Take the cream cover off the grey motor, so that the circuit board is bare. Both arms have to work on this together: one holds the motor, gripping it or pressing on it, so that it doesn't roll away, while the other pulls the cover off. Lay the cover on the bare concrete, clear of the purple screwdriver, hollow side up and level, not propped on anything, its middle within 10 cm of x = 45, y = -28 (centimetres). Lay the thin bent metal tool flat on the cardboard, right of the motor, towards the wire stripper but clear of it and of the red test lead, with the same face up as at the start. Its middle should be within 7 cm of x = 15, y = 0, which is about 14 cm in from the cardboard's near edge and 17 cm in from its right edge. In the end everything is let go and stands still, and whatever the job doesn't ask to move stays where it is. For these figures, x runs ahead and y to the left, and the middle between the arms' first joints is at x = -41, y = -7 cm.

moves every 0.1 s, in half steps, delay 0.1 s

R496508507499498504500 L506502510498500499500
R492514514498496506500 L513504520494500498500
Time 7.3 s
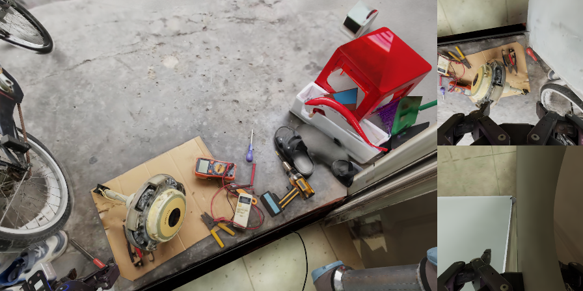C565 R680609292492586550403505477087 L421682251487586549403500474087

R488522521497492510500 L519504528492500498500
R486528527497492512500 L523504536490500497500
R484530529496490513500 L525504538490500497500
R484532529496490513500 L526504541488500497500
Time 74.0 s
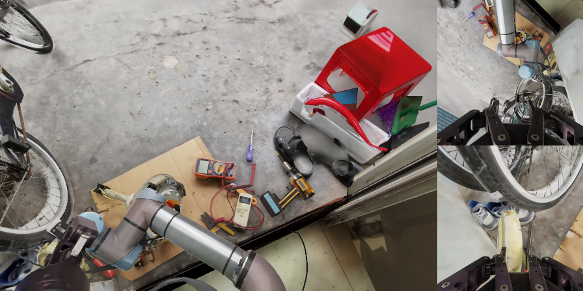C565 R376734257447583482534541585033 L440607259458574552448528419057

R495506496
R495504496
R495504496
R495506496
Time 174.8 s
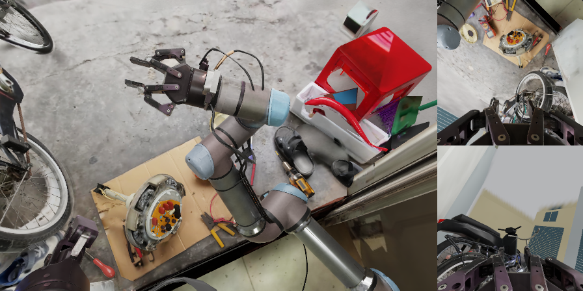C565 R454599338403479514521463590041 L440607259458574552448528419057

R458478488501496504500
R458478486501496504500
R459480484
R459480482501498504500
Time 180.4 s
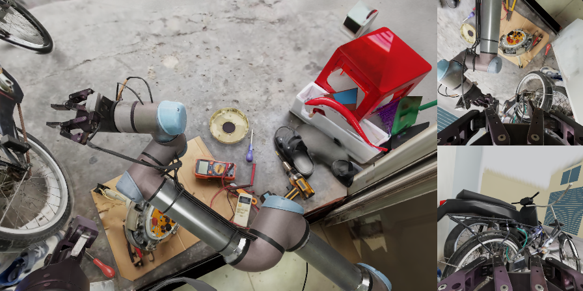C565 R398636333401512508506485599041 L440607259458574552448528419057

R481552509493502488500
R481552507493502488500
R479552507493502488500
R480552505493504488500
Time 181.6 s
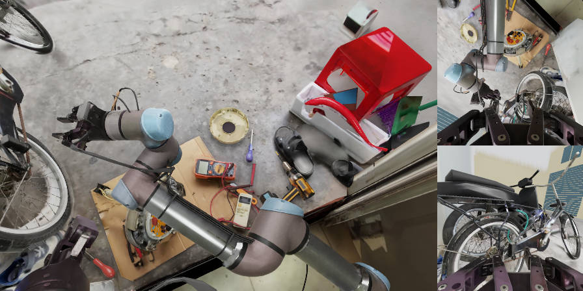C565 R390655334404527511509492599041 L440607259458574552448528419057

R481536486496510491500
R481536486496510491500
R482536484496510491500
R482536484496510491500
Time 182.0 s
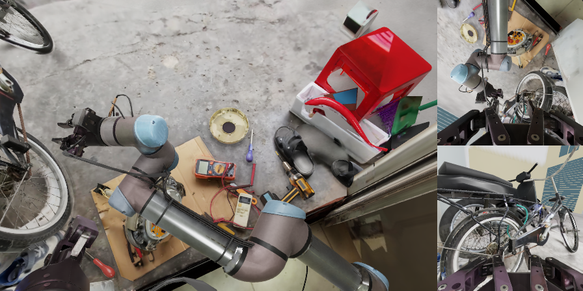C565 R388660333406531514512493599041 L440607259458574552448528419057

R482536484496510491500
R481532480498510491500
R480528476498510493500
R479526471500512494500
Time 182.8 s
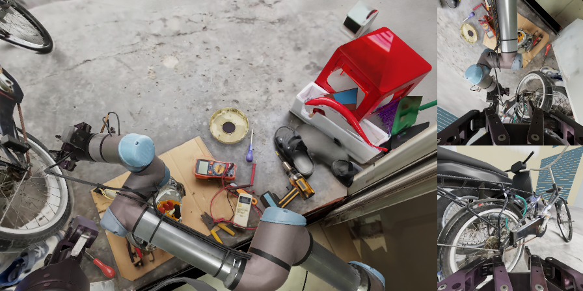C565 R382669327410537523521493597041 L440607259458574552448528419057

R480522467501512496500
R486514475501510498500
R486512475502510501500
R488508476502508501500
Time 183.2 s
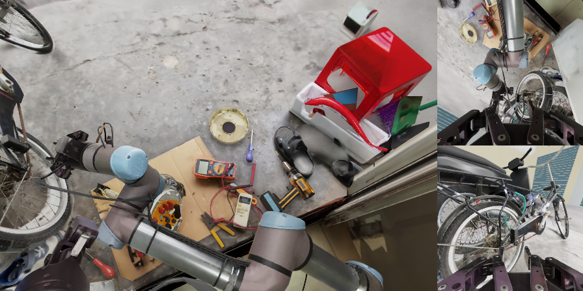C565 R380671324412538526525492596041 L440607259458574552448528419057

R488508476501508502500
R489508474501506502500
R490506476501506502500
R492506477501506502500
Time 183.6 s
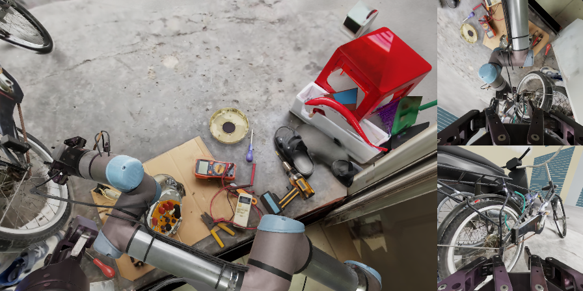C565 R378673321412538529528491596041 L440607259458574552448528419057

R491504479501506502500
R493502481
R494502484
R494500484501504502500
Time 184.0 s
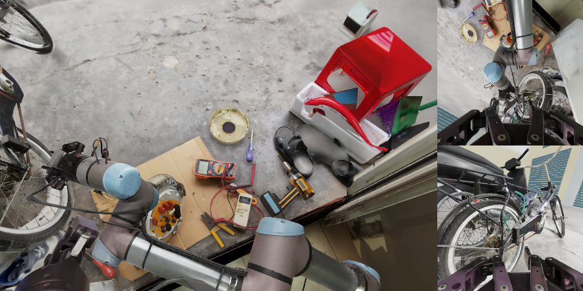C565 R377674319413537531530491595041 L440607259458574552448528419057

R496500486
R496500486
R497500489
R497498489501502502500
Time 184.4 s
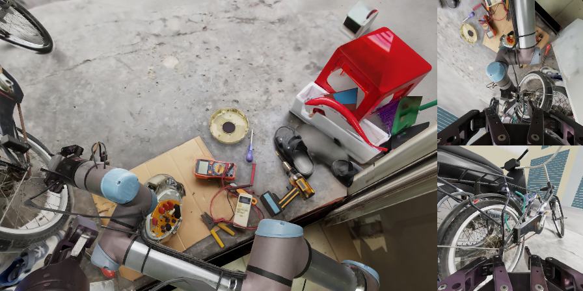C565 R376675317413536532531491595041 L440607259458574552448528419057

R498498491
R498498491
R500498492501502502500
R500498494
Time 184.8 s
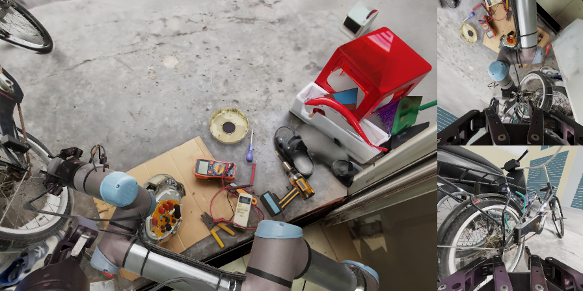C565 R375676316413536533532491594041 L440607259458574552448528419057

R500496494
R500496494500504500500
R498496493
R498496491
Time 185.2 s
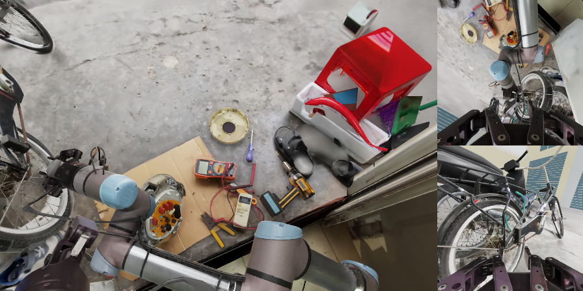C565 R375676315413535534533490594041 L440607259458574552448528419057

R498498491
R498498491501502502500
R500498494
R501496496
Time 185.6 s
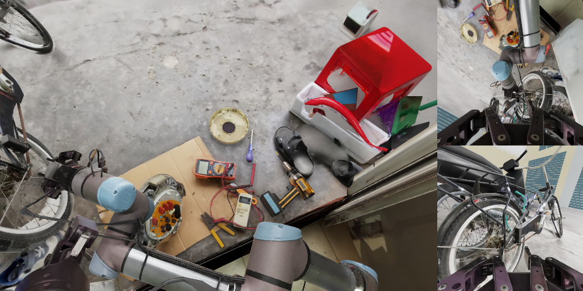C565 R375676314413535535534490594041 L440607259458574552448528419057

R501496496
R502494499
R502494499
R502496499
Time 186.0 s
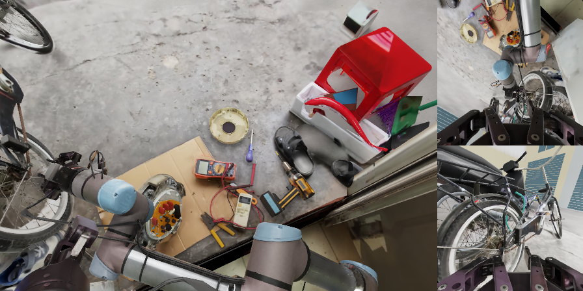C565 R375676314413534535534490593041 L440607259458574552448528419057

R502496501
hold
hold
R502496501
R502496501
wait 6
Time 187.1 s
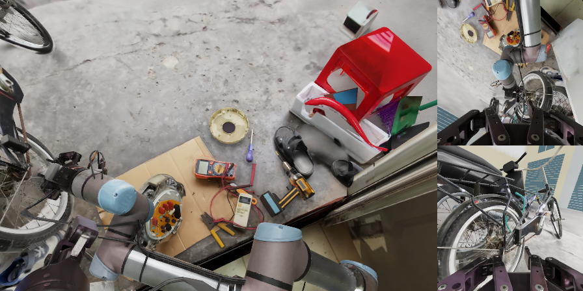C565 R375676314413534535534490593041 L440607259458574552448528419057

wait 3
R494506490
R491512481
R485516471499500502500
R481520464499500504500
R480522459
R478522459498500506500
R483520466
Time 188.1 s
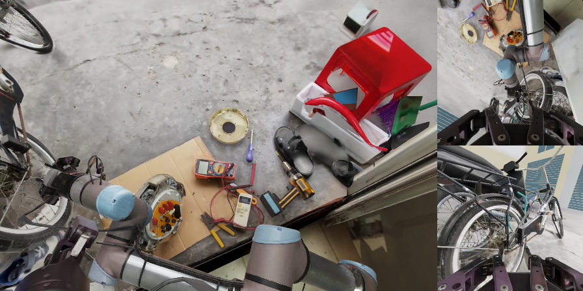C565 R373678310413533535534491593041 L440607259458574552448528419057

R483520464
R483522464
R482524460499500504500
R483526458
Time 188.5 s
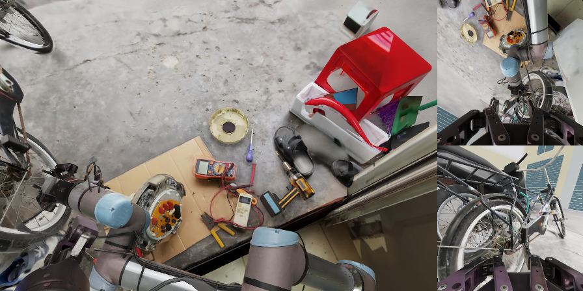C565 R371680306412532535535492594041 L440607259458574552448528419057

R483526458498500506500
R483526456
R485522465
R486522463499502504500
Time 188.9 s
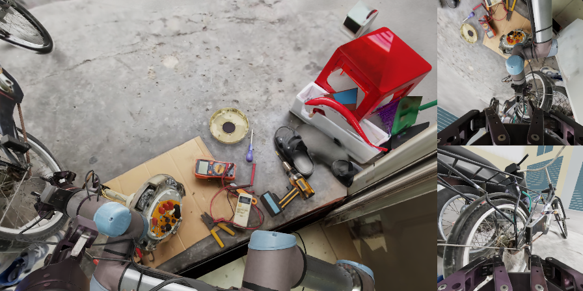C565 R369683301411530535535493594041 L440607259458574552448528419057

R487522463
R487526459499502504500
R487526457501502504500
R488526455500500506500
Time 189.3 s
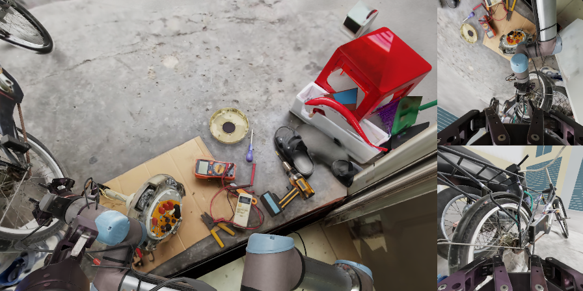C565 R368685297411529536536494593041 L440607259458574552448528419057

R488526455500500506500
R489522464
R492522462501502504500
R492524462501502504500
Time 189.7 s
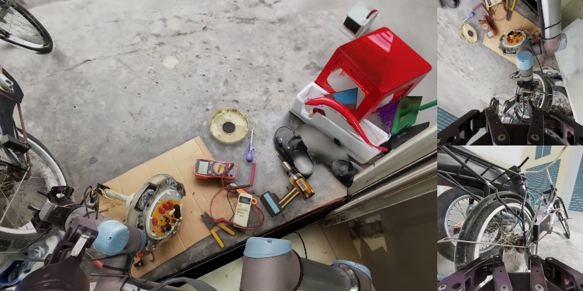C565 R367687292411527536536495593041 L440607259458574552448528419057

R493526459501502504500
R494528457500502506500
R494528455500502506500
R494528455500502506500
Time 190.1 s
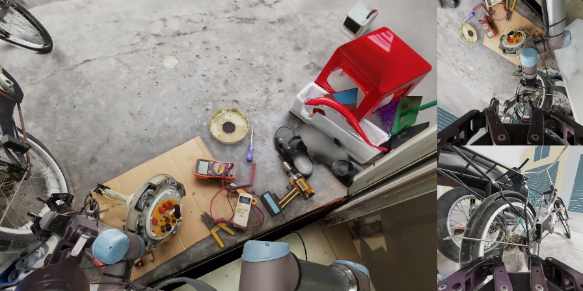C565 R366690288410525537537495593041 L440607259458574552448528419057

R494524463
R498526464500504506500
R500528465502504507500
R502532463502506507500
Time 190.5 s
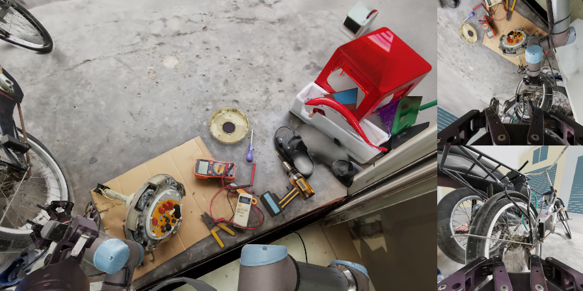C565 R366692283410522538538496592041 L440607259458574552448528419057

R503536461504506507500
R503538459504506507500
R503540459504506507500
R503536468502504507500
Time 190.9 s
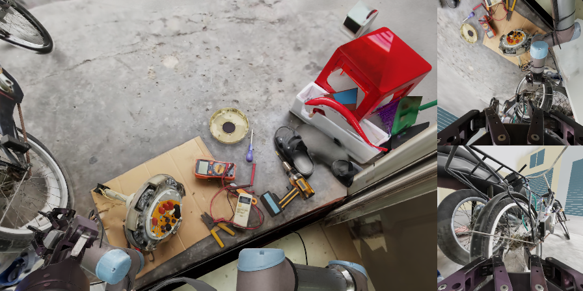C565 R366696279411518541541496591041 L440607259458574552448528419057

R504540472503504505500
R504544478502506507500
R505548481502506507500
R507552481502506507500
